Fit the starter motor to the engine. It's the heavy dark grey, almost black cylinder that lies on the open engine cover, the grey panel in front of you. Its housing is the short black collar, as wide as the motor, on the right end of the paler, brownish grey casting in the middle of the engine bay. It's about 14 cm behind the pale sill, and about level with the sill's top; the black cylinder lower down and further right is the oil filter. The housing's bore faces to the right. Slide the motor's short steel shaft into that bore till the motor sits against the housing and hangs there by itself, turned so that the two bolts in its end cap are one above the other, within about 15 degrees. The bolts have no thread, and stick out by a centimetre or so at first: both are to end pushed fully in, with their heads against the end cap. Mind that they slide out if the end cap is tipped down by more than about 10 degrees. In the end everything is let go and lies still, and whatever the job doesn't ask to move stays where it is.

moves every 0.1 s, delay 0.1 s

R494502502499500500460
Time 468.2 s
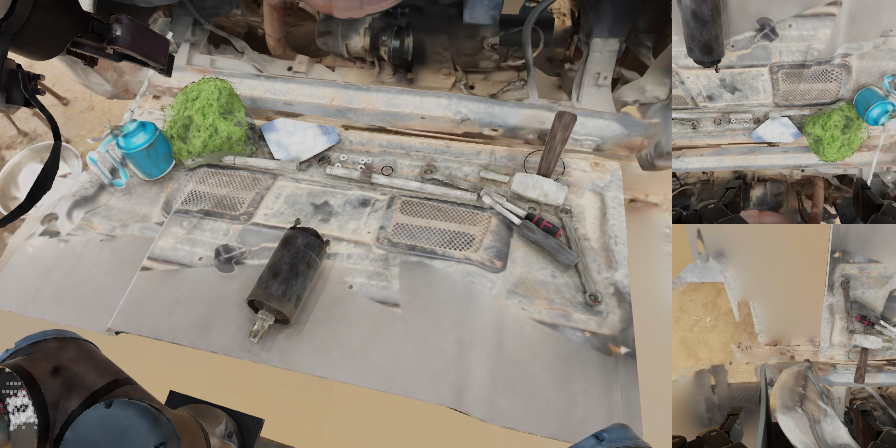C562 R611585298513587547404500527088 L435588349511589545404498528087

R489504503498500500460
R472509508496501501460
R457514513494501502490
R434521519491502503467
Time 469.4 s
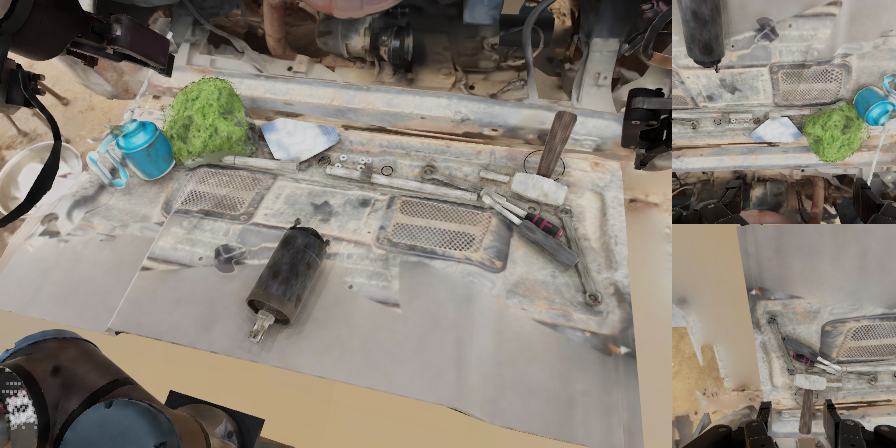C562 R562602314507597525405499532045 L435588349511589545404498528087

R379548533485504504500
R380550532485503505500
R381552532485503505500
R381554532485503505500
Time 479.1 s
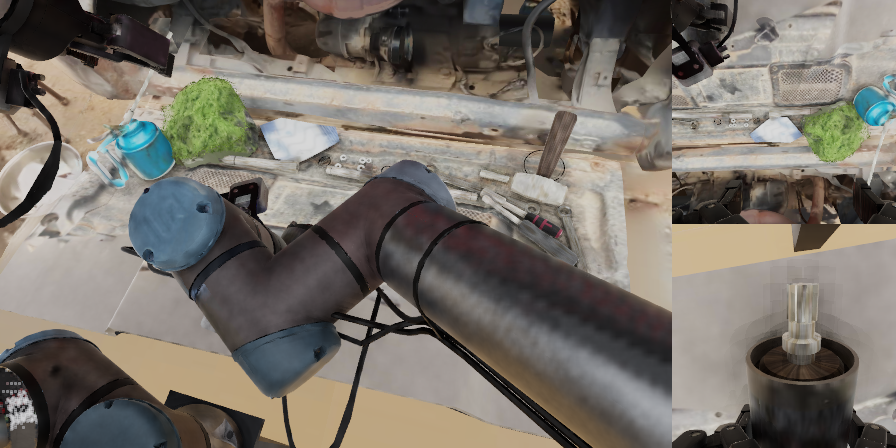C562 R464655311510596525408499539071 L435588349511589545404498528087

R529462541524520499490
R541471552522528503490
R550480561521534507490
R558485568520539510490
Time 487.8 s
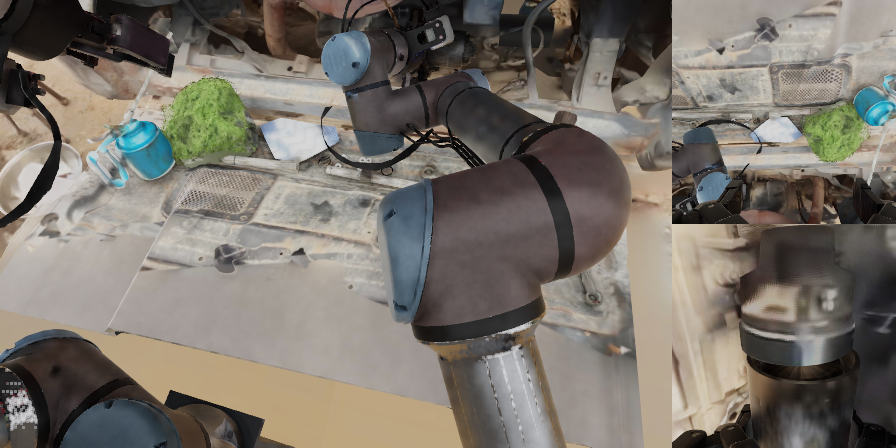C562 R530675437555557562517420558071 L435588349511589545404498528087

R495500501
R495500501
R496500501
R497500500
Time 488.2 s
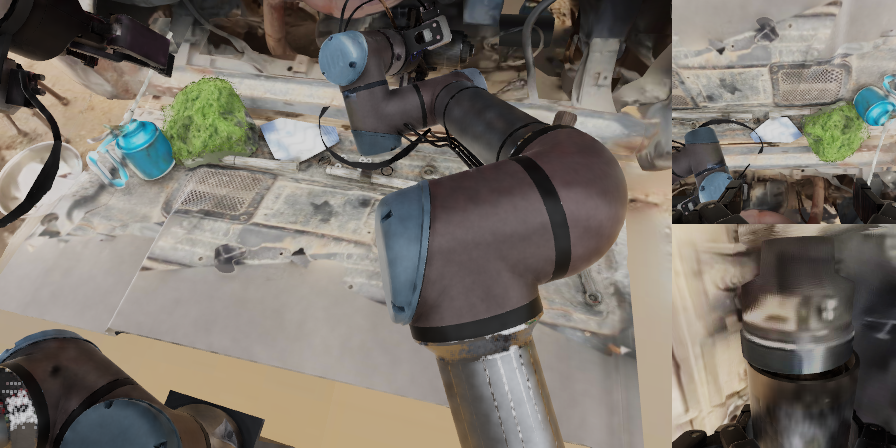C562 R529675437555557562517420558071 L435588349511589545404498528087

R497500500
R498500500
R498501500
R498501500
R498501500
R498500500
R498502500
R499503500
R499504500501499501490
R499505500501499502490
R499504499
R499504499
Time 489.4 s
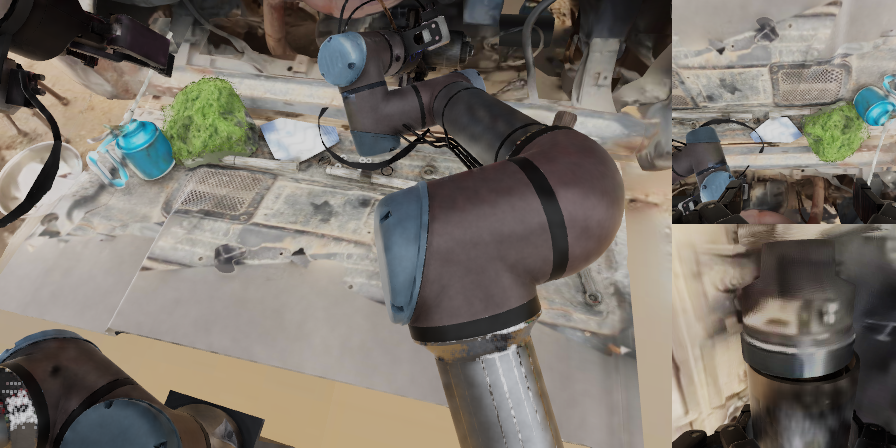C562 R529675437555556562517420557071 L435588349511589545404498528087

R499504499500500501514
R499503499499500501508
R499503499499500501508
R499503499499500500508
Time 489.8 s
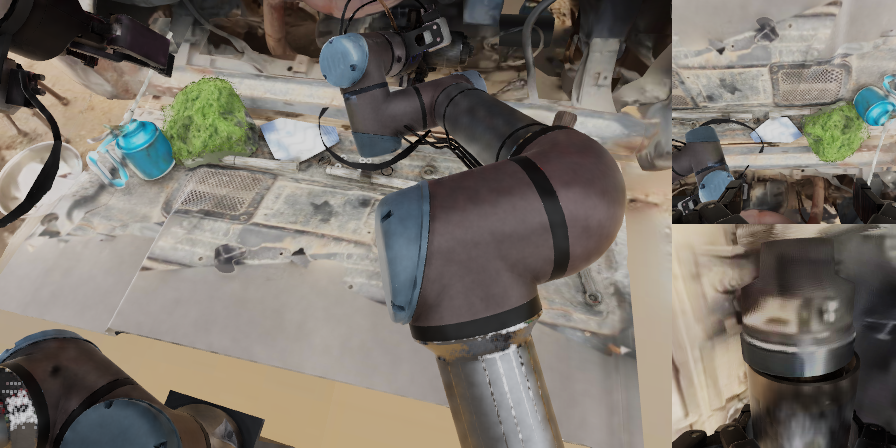C562 R529676437554556562518420557071 L435588349511589545404498528087

R499503499499499500508
hold
R501502499
R501502499
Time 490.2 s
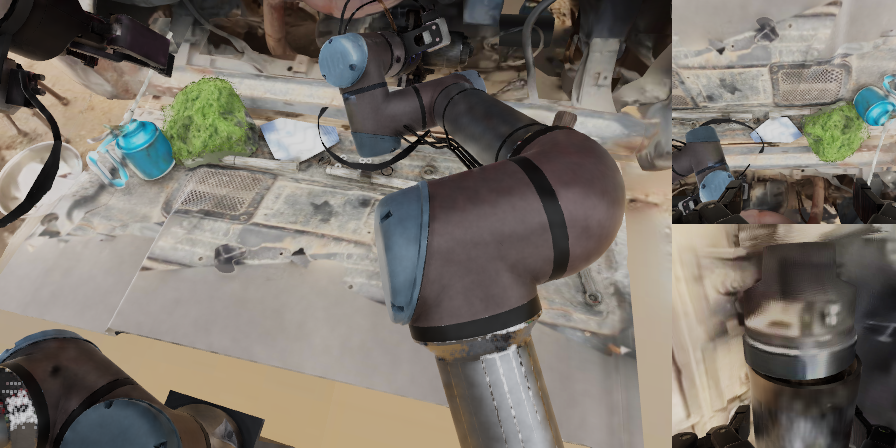C562 R528676437554557562517420557079 L435588349511589545404498528087

hold
hold
hold
hold
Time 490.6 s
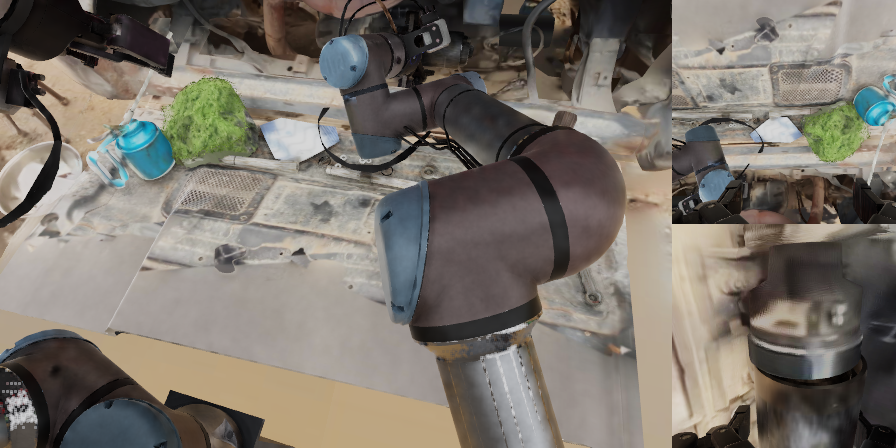C562 R528677437554557562517420558079 L435588349511589545404498528087

hold
R501496497498501501500
R503494494496500501500
R505488486493500502500
R506483479490500503500
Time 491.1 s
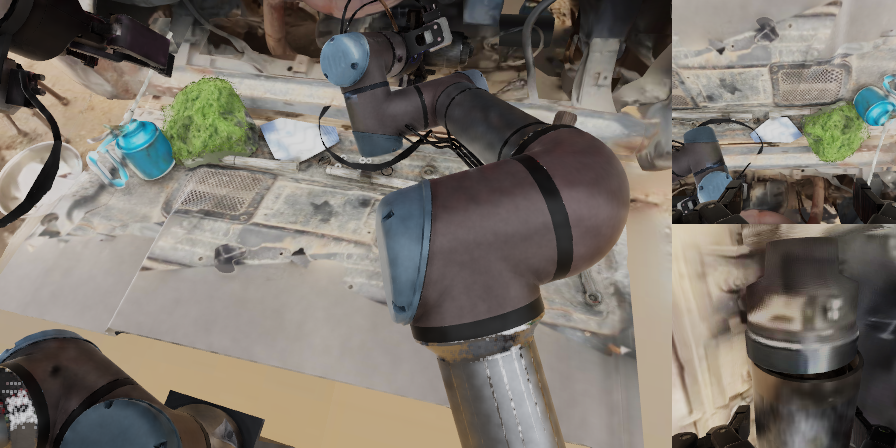C562 R529676436554558561518421559079 L435588349511589545404498528087

R505475470488500504500
R503469463486500504500
R498461450489500503500
R493454439491500502500
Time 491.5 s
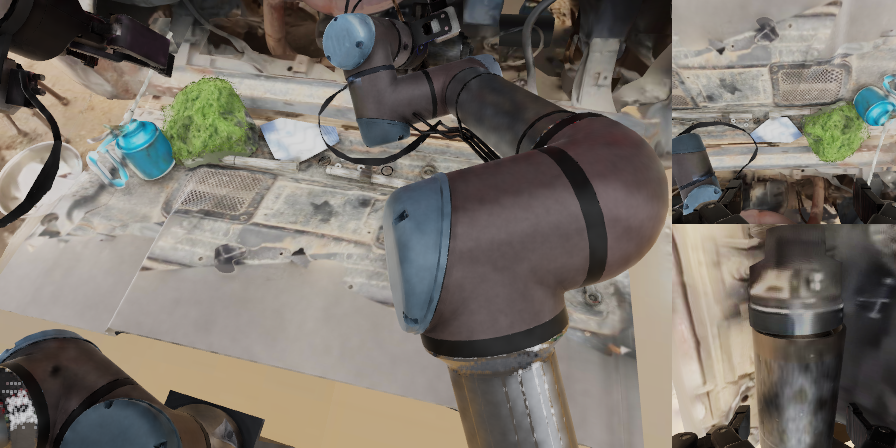C562 R530670430552565556520427566079 L435588349511589545404498528087

R492451427495500501500
R490450418498500500500
R493455418501500500500
R496460421
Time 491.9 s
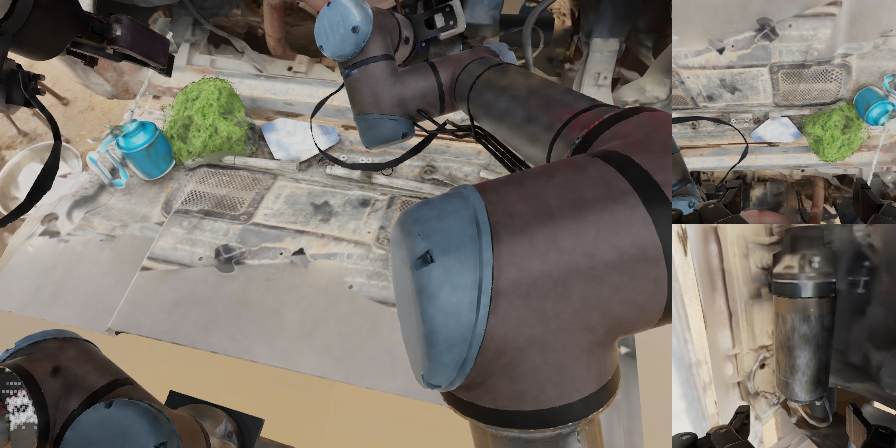C562 R528657411551568552521431570079 L435588349511589545404498528087

R498469436
R499477450502500499500
R499485468
R499491481
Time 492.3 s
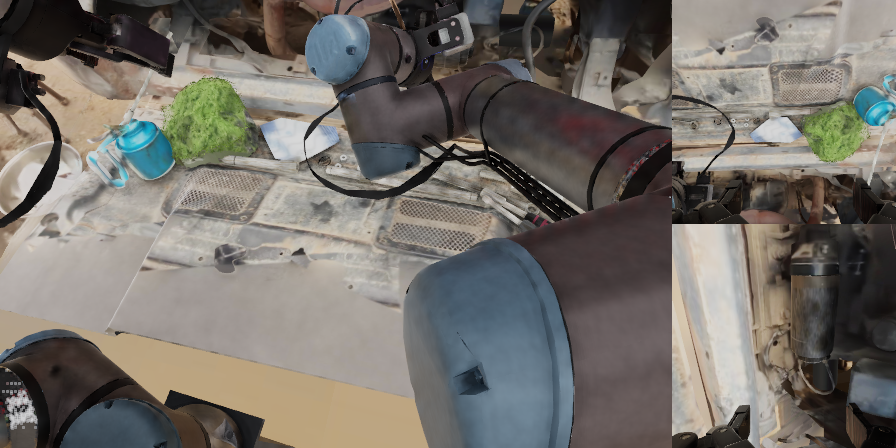C562 R528650398551567553521430569079 L435588349511589545404498528087

R498495490
R498498495
R498499497
R498500499
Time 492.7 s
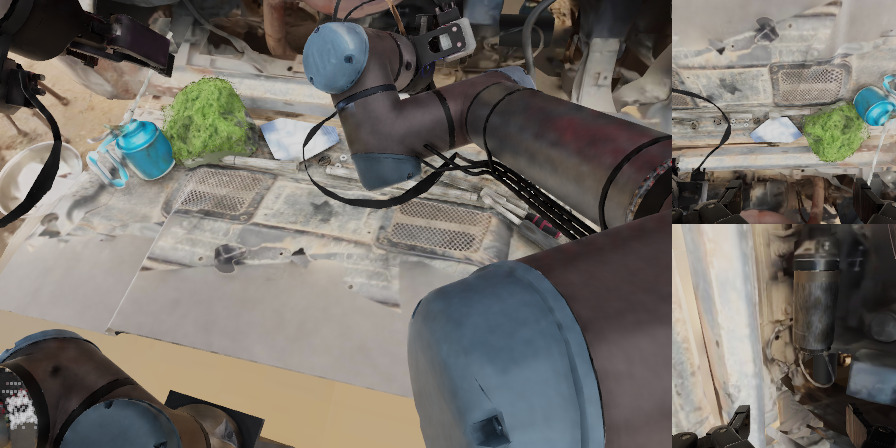C562 R528648394552567554520430568079 L435588349511589545404498528087

hold
hold
hold
hold
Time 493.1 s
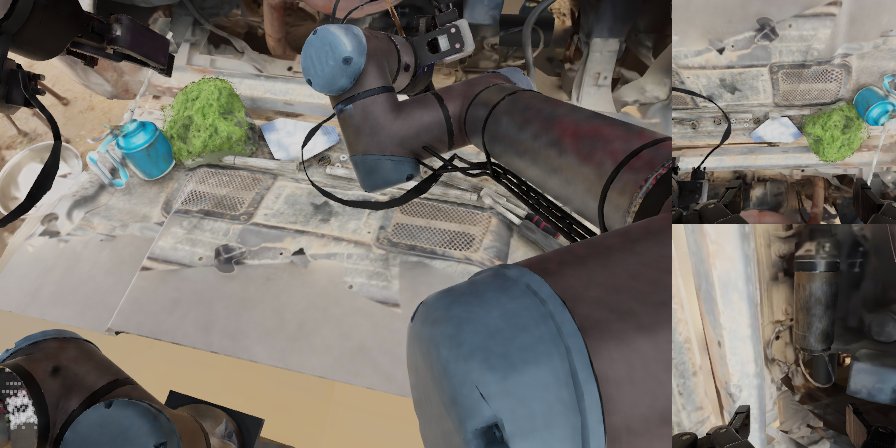C562 R528648394552567554520429568079 L435588349511589545404498528087

hold
hold
hold
hold
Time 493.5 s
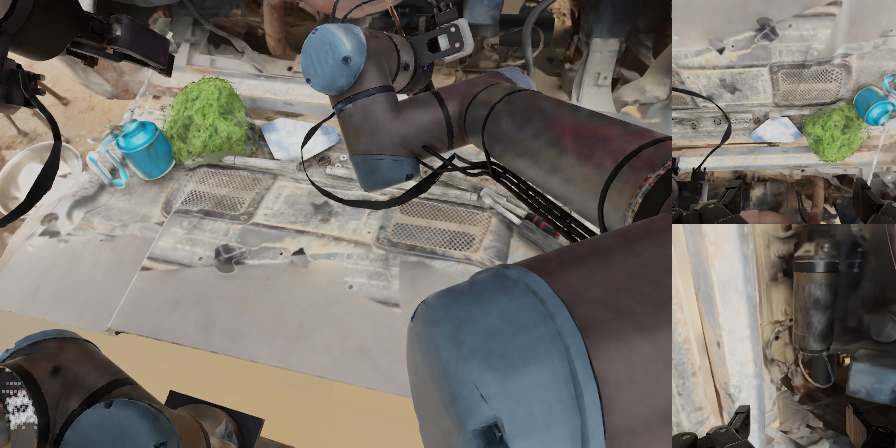C562 R527648394552566554520429568079 L435588349511589545404498528087

hold
hold
hold
hold
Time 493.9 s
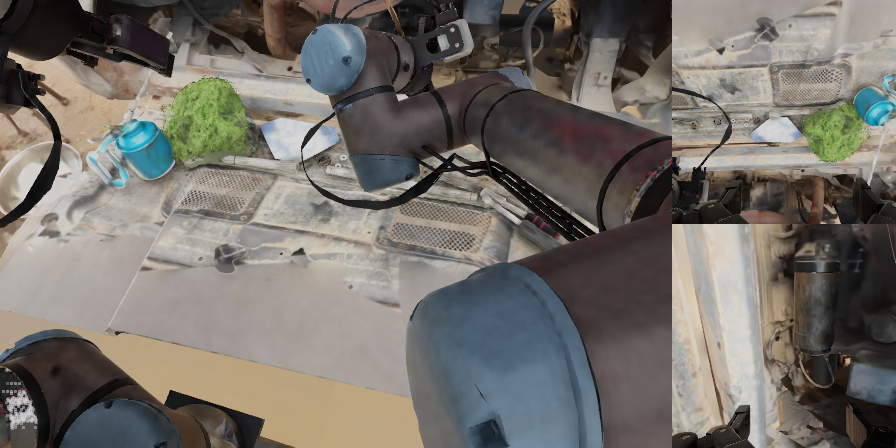C562 R527648394552567554520429568079 L435588349511589545404498528087

hold
hold
hold
hold
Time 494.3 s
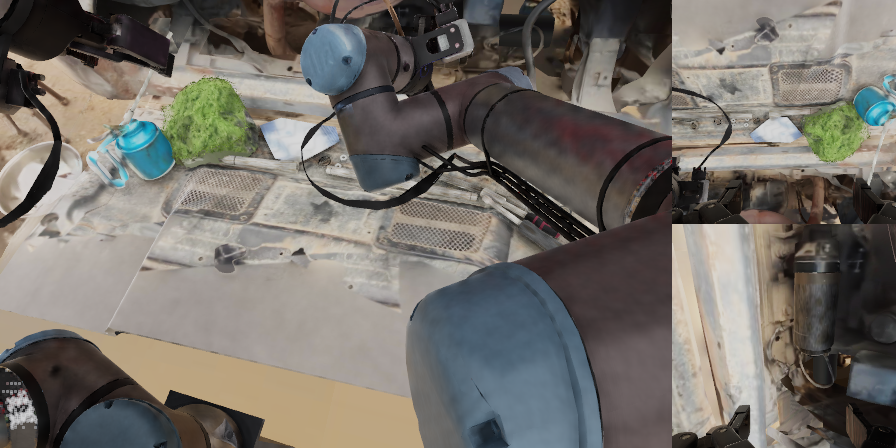C562 R527648394552567554520429568079 L435588349511589545404498528087

done
